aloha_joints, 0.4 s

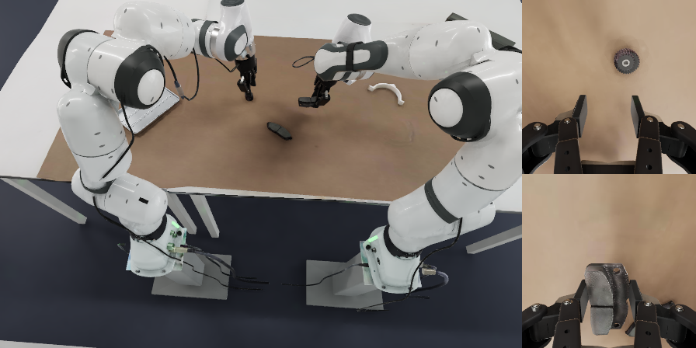R joints 11 7 14 -127 14 138 100, 490 -134 83, -2 19 -98, -99 -11 0, 42. L joints -22 14 -8 -115 -7 131 -97, 529 114 87, -3 -14 -99, 96 -27 0, 48. Camera -285 29 969, 45 2 -89, 6 -100 1
[-0.390, 0.242, -0.147, -2.006, -0.122, 2.291, -1.689, 0.54, 0.191, 0.126, 0.241, -2.215, 0.240, 2.400, 1.748, 0.48]

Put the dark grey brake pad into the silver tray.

[-0.395, -0.021, -0.176, -2.351, -0.456, 2.551, -1.996, 0.68, 0.328, 0.331, 0.286, -1.926, 0.100, 2.307, 1.854, 0.03]
